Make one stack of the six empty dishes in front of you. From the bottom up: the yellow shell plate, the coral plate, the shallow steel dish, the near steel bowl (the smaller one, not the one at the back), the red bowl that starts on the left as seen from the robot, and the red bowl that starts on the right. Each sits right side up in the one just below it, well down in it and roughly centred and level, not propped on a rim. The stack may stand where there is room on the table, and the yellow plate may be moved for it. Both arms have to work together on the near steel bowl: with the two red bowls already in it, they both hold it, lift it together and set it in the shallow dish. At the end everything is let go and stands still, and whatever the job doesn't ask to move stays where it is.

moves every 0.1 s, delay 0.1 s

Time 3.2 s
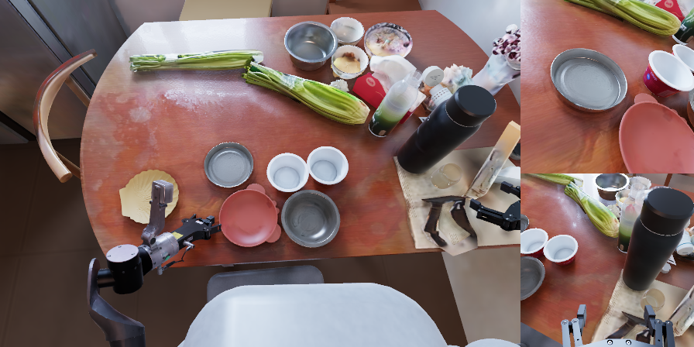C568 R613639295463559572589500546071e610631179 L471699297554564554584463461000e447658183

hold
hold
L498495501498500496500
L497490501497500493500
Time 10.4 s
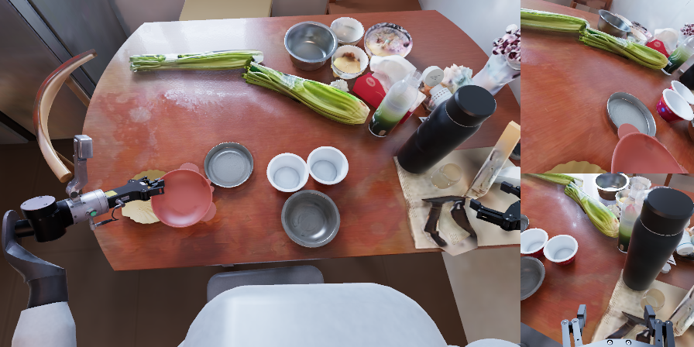C568 R613639295463559572589500546071e610631179 L437686318570550550571451449007e412651209

L466503506
L467503506500500502494
L465505506e480481512
L470505505e481481510
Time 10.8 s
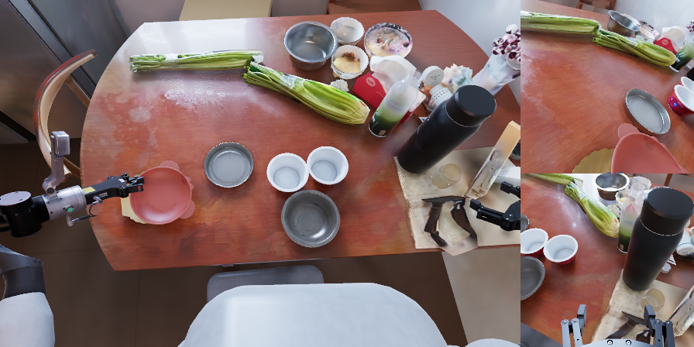C568 R613639295463559572589500546071e610631179 L424686321570551550572454448007e406646214

L477511503
L485515502
L492515501
L498512500e495494501
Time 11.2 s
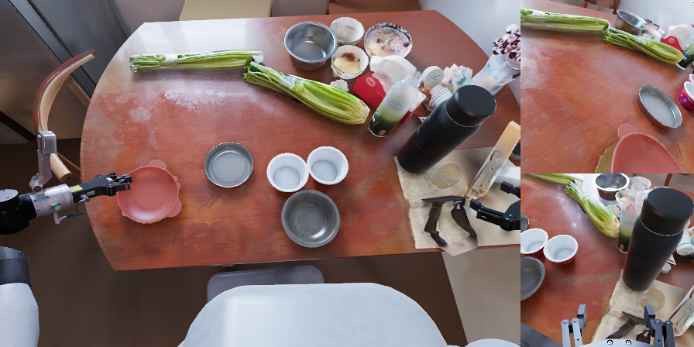C568 R613639295463559572589500546071e610631179 L415690323569552550572454448006e401641218

L501508500e493492499
L498508498
L499504499500499501514
L499503499500499500508
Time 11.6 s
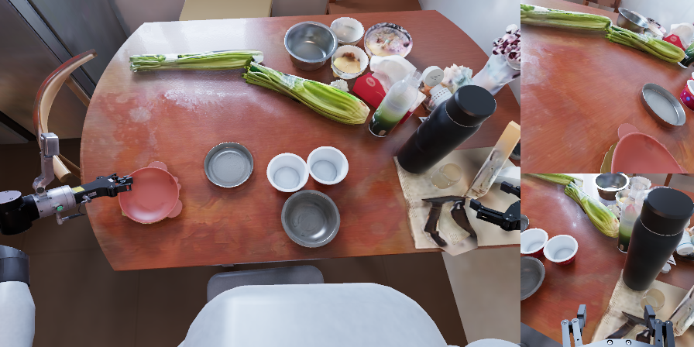C568 R613639295463559572589500546071e610631179 L415692323569552550573454448007e400639218

L499500499500500500511e494492500
L497499501499500500505e492490502
L491495503499500501505
L489490506
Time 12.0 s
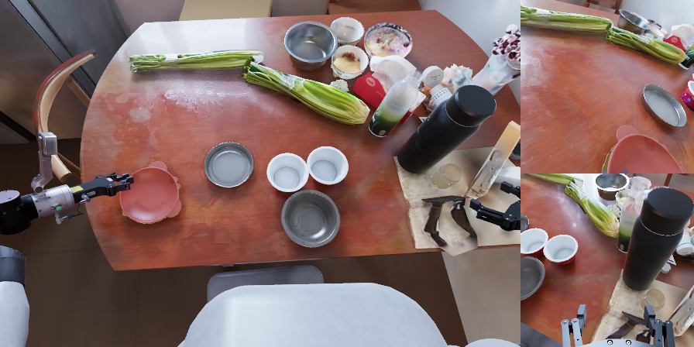C568 R613639295463559572589500546071e610631179 L414691323569552551573454448019e398637218

L495485506
L502483505
L508484503e493489497
L510488501e493489496
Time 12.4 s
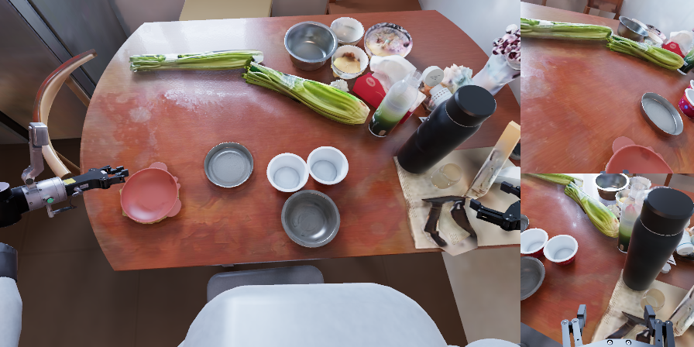C568 R613639295463559572589500546071e610631179 L413684326569551552573454449020e396635220

L507498498
L503502498
L500504498
L500503498
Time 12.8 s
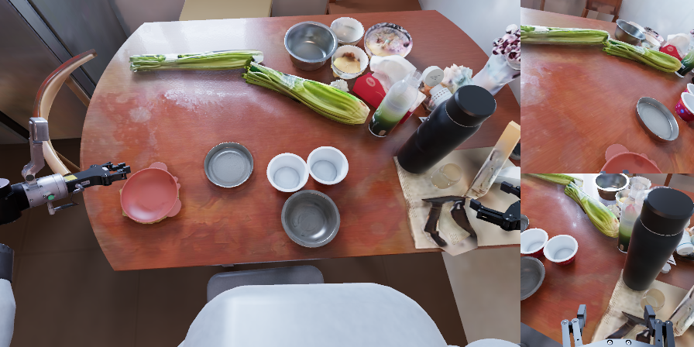C568 R613639295463559572589500546071e610631179 L416682327569552551573455448020e395633219

L500503498
L500503499
hold
hold
hold
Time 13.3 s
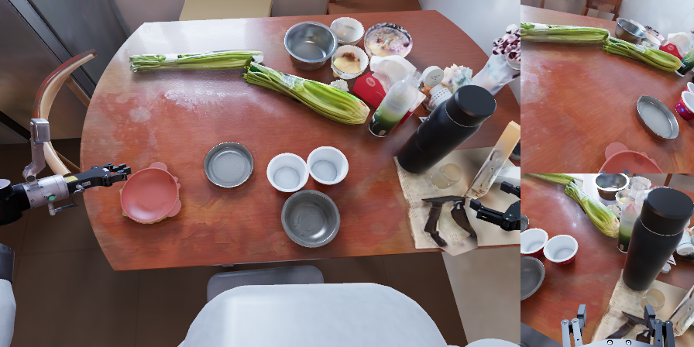C568 R613639295463559572589500546071e610631179 L416683326569552551573454449020e395633219

hold
L505502504e501501504
L520508514498500501500e504505511
L542513527496500502500e508509522
L563514536496502505500e512511531
L576513537496504508500e515510539
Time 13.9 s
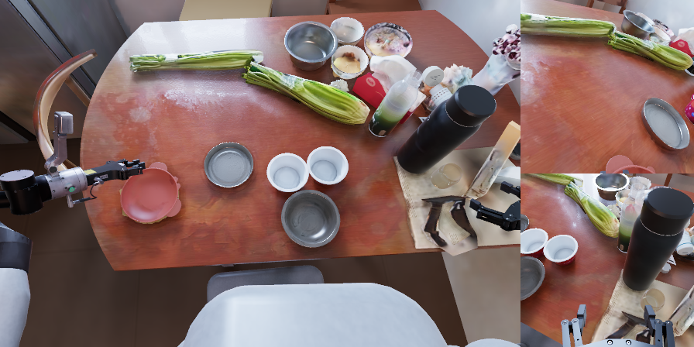C568 R613639295463559572589500546071e610631179 L426688333565558549576455453020e397635225

L581507534496506510500e516507543
L578502527498508513500e517502544
L568497520500509514500e515498540
L552495513501508513500e513496533
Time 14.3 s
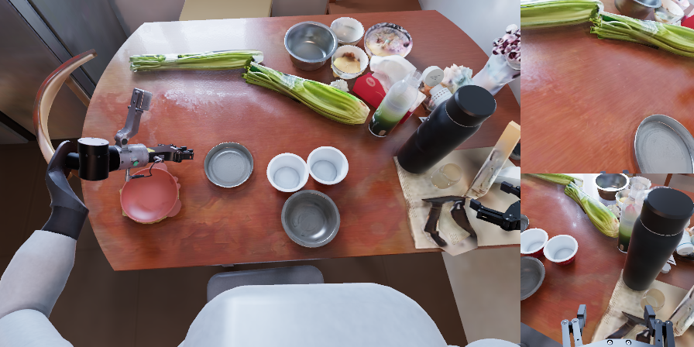C568 R613639295463559572589500546071e610631179 L455693345557571541579466450020e403638240

L532495508501506508500e508496521
L515496503501503503500e504498509
L504498501
L502498500
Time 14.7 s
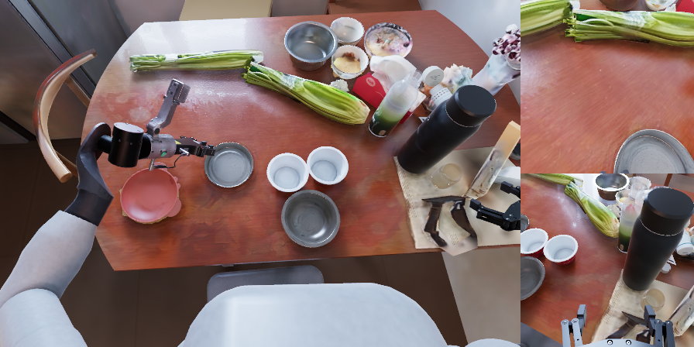C568 R613639295463559572589500546071e610631179 L466692348551576539579475444020e407637247

L502499500
L502499500
L502499500
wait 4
L501504499
L502509498
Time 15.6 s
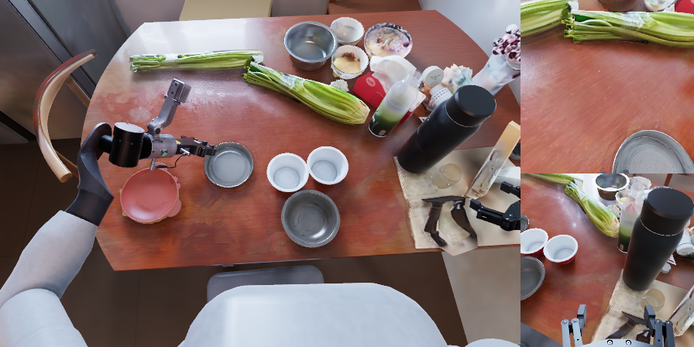C568 R613639295463559572589500546071e610631179 L466692347552576539579475444020e407637247

L502515497
L502519496
L501516497
L501512497
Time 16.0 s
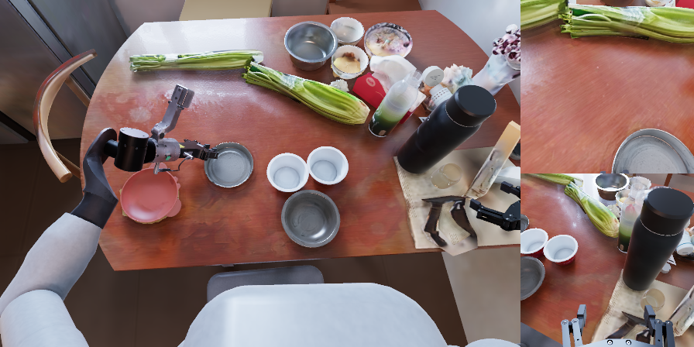C568 R613639295463559572589500546071e610631179 L468696347552576539579475444020e408638247

L500508498
L500507498
L499505499499500500480
L498503499499500500480e498496502
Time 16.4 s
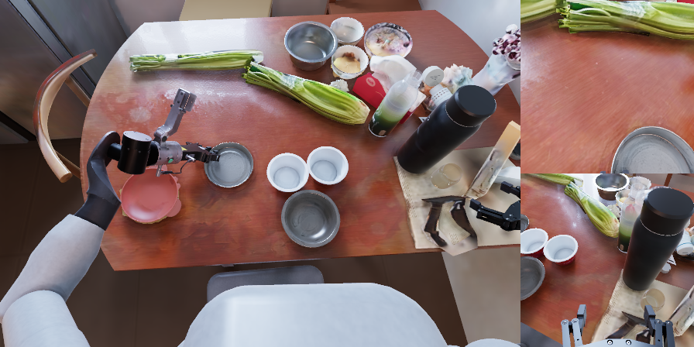C568 R613639295463559572589500546071e610631179 L468699346552576539579475444015e408639247

L498502500500500500490
L496501501
L497501501
L498501500
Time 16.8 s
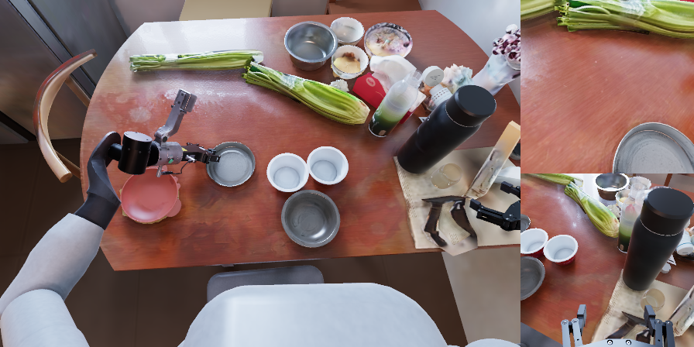C568 R613639295463559572589500546071e610631179 L468699346552576538579474444004e408638247

L498497499
L497493499
L492487497
L487483495
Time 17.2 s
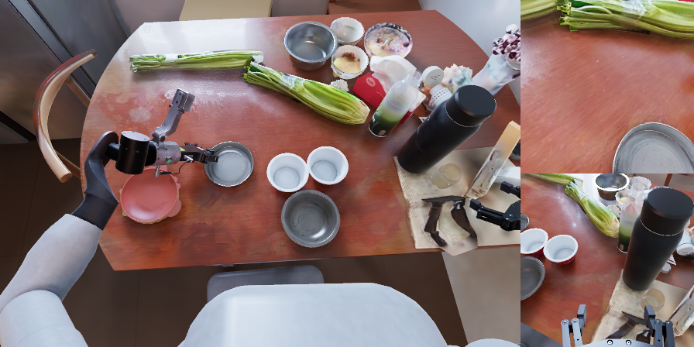C568 R613639295463559572589500546071e610631179 L467698345552576538579474444004e406637246

L479479492
L475477488
L477481489
L483485492
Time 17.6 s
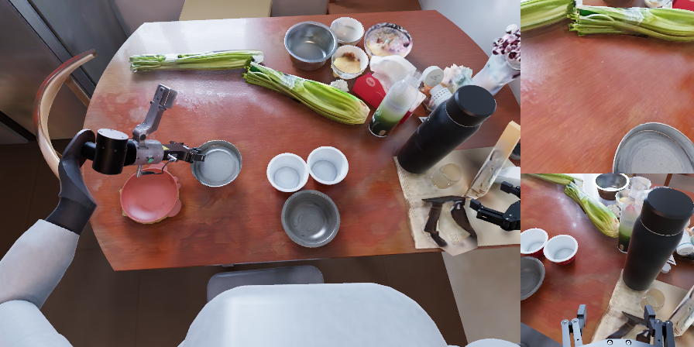C568 R613639295463559572589500546071e610631179 L458690342552576539579474444004e401633242

L492493495
L498498498e495493499
L502500499e497495500
hold
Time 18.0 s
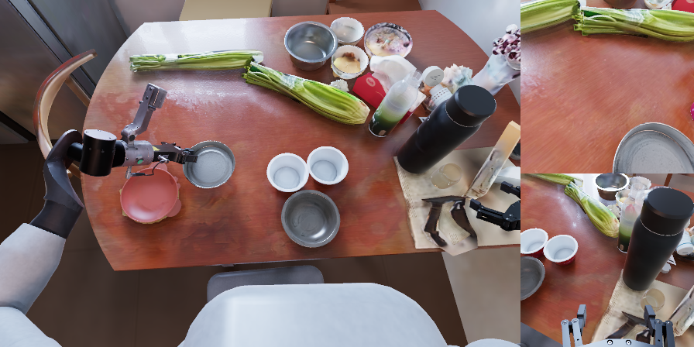C568 R613639295463559572589500546071e610631179 L455687340552576538579474444004e398630240

hold
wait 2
L493499496500499500497
L485499492500497500497
L475501487500495500497
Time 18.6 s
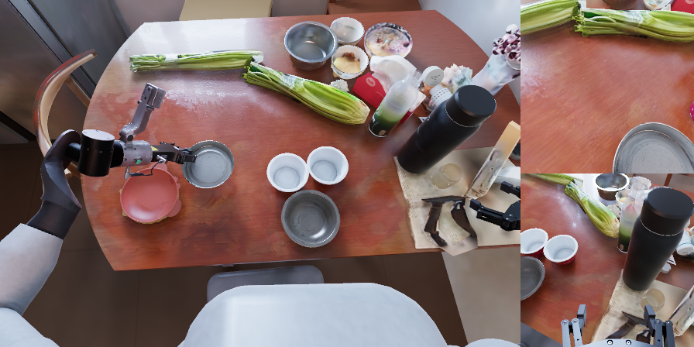C568 R613639295463559572589500546071e610631179 L454687340552576539579474445004e396628239

L470502483500493500497
L472503484499494501497
L473503483499493501497
L471501482500491500497
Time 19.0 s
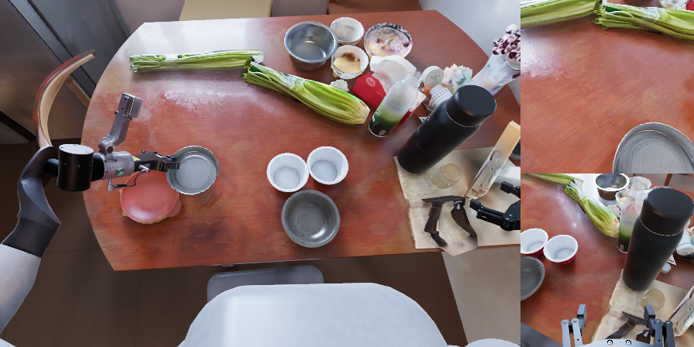C568 R613639295463559572589500546071e610631179 L443687334548576544584474452004e392624230

L469502480499492500497
L470503480499492500497
L468503480500491501497
L470503480499492501497
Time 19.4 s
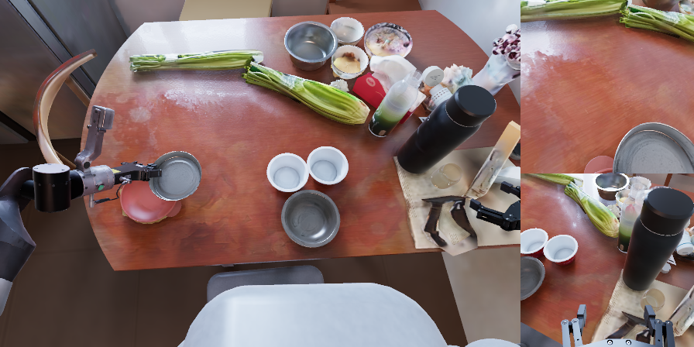C568 R613639295463559572589500546071e610631179 L431686328543575550589474463004e387617220

L470504479498493501497
L468505480499493501497
L470506481499494501497
L477511485499497501497
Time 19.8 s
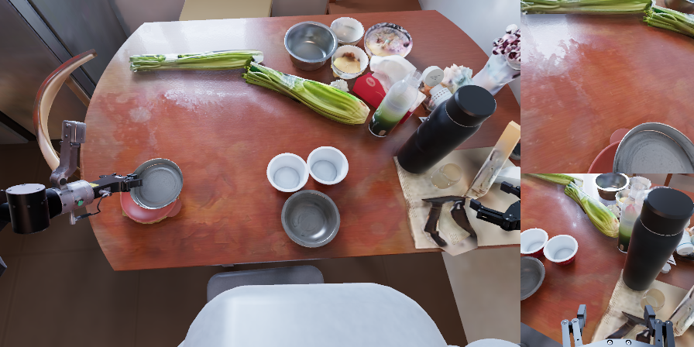C568 R613639295463559572589500546071e610631179 L418687321537575554593474473004e384606214

L483516489
L489516493
L496513497
L501510499
